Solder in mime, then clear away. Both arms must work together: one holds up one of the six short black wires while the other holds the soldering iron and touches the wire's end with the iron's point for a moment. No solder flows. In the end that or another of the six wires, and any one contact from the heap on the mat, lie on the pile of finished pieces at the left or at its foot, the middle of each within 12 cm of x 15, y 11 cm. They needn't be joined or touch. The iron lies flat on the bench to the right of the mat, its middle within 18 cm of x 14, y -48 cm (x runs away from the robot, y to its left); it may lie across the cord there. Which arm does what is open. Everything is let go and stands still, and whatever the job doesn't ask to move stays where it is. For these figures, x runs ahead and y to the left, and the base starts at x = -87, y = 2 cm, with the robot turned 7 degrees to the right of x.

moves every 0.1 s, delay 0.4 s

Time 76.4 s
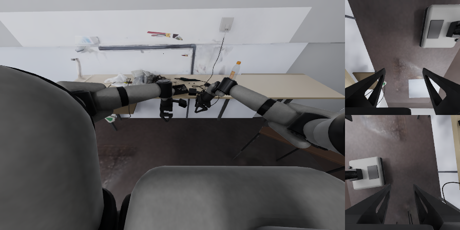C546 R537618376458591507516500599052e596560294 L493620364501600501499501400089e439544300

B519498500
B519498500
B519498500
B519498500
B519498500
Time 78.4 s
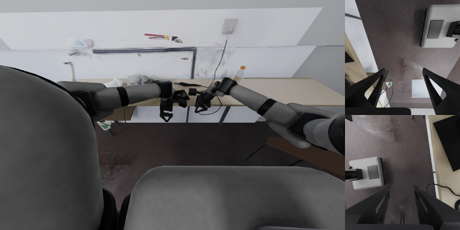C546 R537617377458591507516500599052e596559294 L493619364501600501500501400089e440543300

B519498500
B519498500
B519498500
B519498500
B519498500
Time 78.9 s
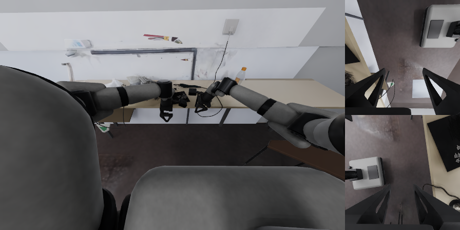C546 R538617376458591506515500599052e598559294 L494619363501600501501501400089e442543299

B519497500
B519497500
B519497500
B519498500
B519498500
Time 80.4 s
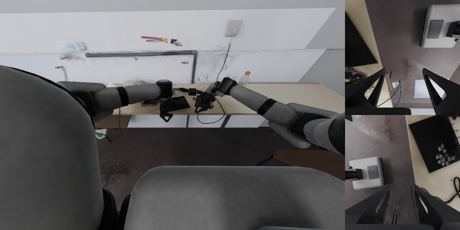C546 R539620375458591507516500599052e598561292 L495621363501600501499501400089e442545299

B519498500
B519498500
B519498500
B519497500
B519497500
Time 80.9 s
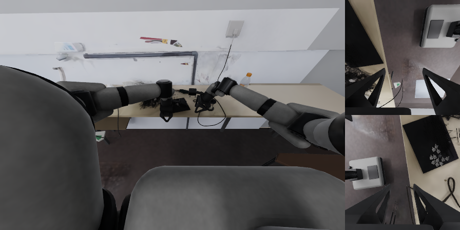C546 R539618373458591506515500599052e598560291 L494620360501600501500501400089e442544296

B519497500
B519498500
B519498500
B519498500
B519498500
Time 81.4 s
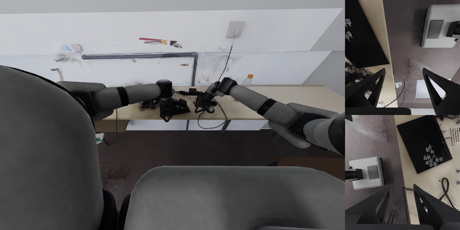C546 R542619375458591507517500599052e600560292 L498620363501600501499501400089e444544299

B519498499
B519498500
B519498500
B519498500
B519498500
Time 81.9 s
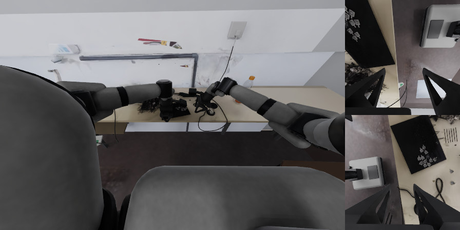C546 R533620374458591507516500599052e592562291 L489622361501600501500501400089e436546297

B519498500
B519498500
B519498500
B519498500
B519498500
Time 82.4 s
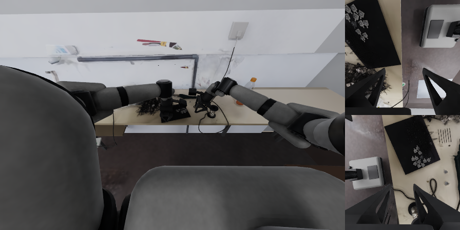C546 R537617374458591507516500599052e595558292 L492618362501600501500501400089e439542298

B519498500
B519497500
B519497500
B519498500
B519498500
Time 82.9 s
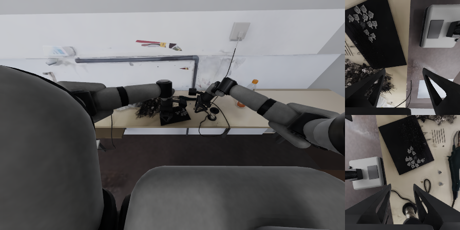C546 R537618377458591507516500599052e595559294 L492619365501600501499501400089e439543301

B519498500
B519498500
B519498500
B519498500
B519498500
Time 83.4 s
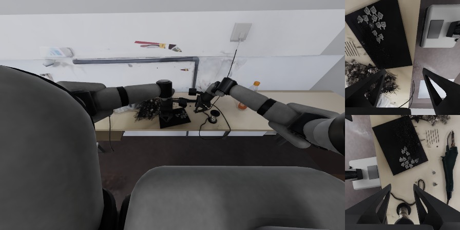C546 R536618376458591507516500599052e595559294 L492619364501600501500501400089e439543300

B519498500
B519498500
B519498500
B519498500
B519497500
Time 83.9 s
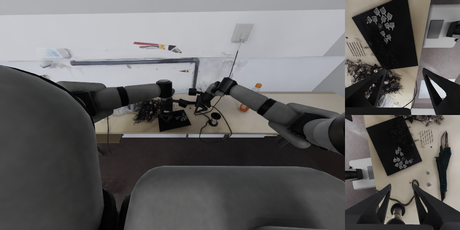C546 R535619375458591507516500599052e594560293 L491620363501600501500501400089e438544299

B519497500
B519497500
B519498500
B519498500
B519498500
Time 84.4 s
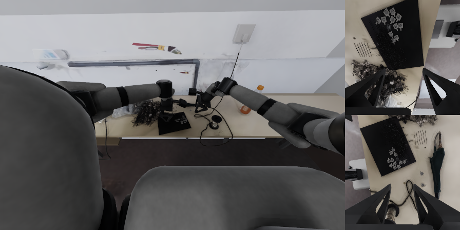C547 R536622373458591506515500599052e595563291 L492623360501600501500501400089e439547296

B519498500
B519498500
B519498500
B519498500
B519498500
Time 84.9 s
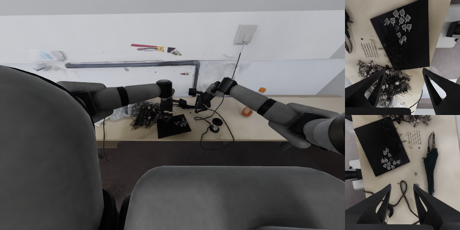C545 R537615378458591507516500599052e596556295 L493617365501600501500501400089e440540301

B519498500
B519498500
B519498500
B519498500
B519498500
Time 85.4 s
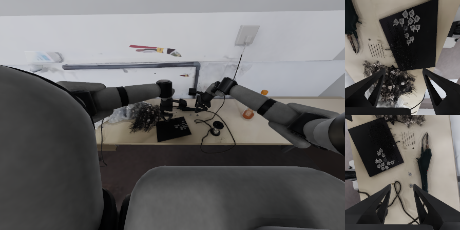C546 R539619372458591507517500599052e597560289 L494620360501600501498501400089e441544297

B519498500
B519498500
B519497500
B519497500
B519497500
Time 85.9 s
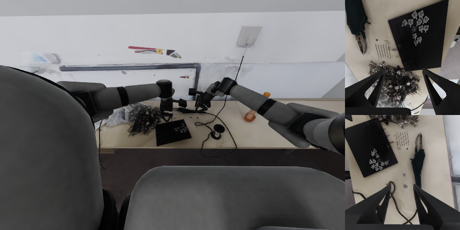C546 R537617375458591507516500599052e595558293 L492618363501600501499501400089e439542299

B519498500
B519498500
B519498500
B519498500
B514498500
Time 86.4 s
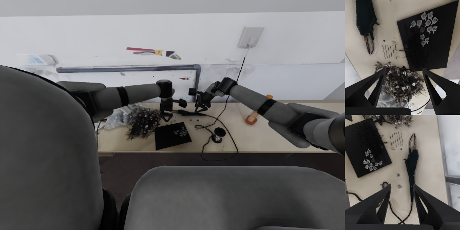C546 R537619376458591507516500599052e595560293 L492620364501600501499501400089e439544300

B509499500
hold
hold
hold
hold
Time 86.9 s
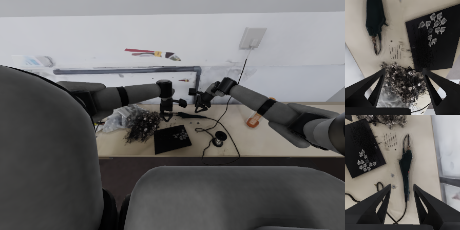C546 R537619376458591507517500599052e595560292 L492620363501600501499501400089e439544299

R497504501 L501506499500500500460
R494509503 L501512499500500500460
R490515505500499500500 L502521499500500501460
R488517504 L503523499500500500460
R490514503 L505518498500501500471
R492513502 L503514499500501500486
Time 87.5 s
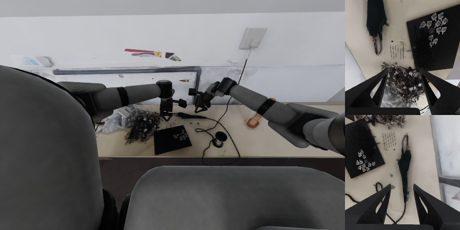C545 R536618377458591507516500599052e595560294 L492620364501600500500500400065e440544300

R495512502 L503512501
R496512501 L503512500
R496511500500499500500 L503510499
R496509501 L503507500
R497509500 L503507501
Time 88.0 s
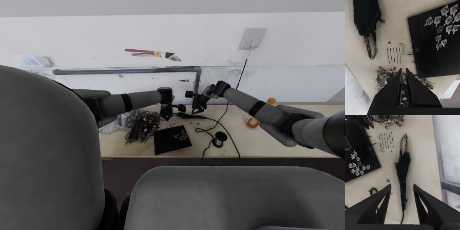C545 R532624379458591506515500599052e590562297 L492629364500600500501500400010e441549300

R498509500 L502508500
R499510500 L502508500
R499507500 L502505500
R499504500 L503503501
R500503500 L502501501
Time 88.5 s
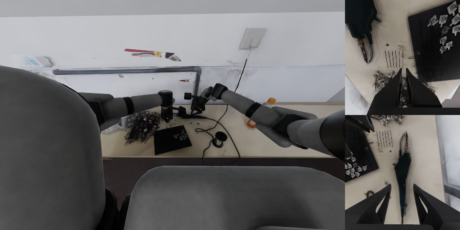C545 R531628379458590505514501599052e588564297 L492633363500600500501500400010e442551300

R500502500 L502500501
R500502500
R500502500
R500502500
hold
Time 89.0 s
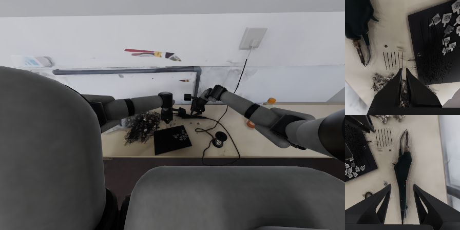C545 R531629379458590505514501599052e588565297 L492635363500600500501500400010e442552300

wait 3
R500507499 L501504500
R500512499 L502507500
R500512498 L502507499
R500509499 L502506499
R499507501 L501505500
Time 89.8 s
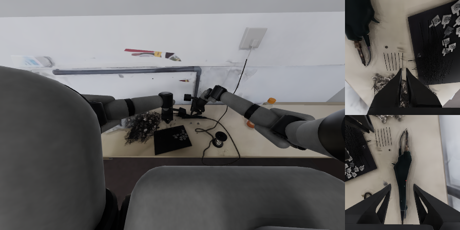C545 R531630380458591506514500599052e588565297 L493635364500600501500501400010e443553300

R500507501 L501505499
R500507500 L500505499
R500506500 L500506499
R500506500 L500507499
R500503501 L501505499
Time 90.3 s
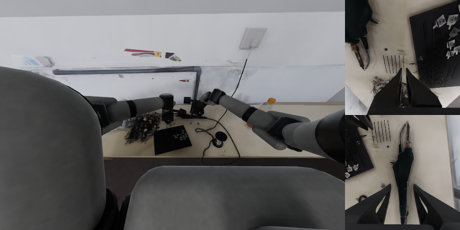C545 R531635379458591505513500599052e587567297 L493637364500600501500501400010e444554300

L500502500
R500499501501500500460 L500502500499500500490
R500499501501500500460 L500502499499500500490
R501499500501500500462 L499502498
R501499500500500500470 L499502498
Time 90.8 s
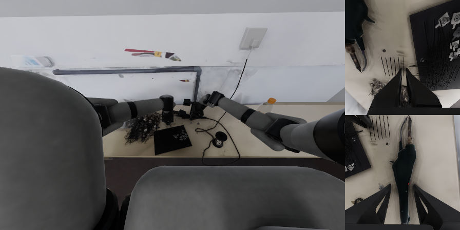C545 R531638379458591505513501599052e586568297 L493639364500600501500501400010e444555300

R499499500500500500470 L499502498
R499499500500500500470 L500502497
L500502497
L499502498
L500502498
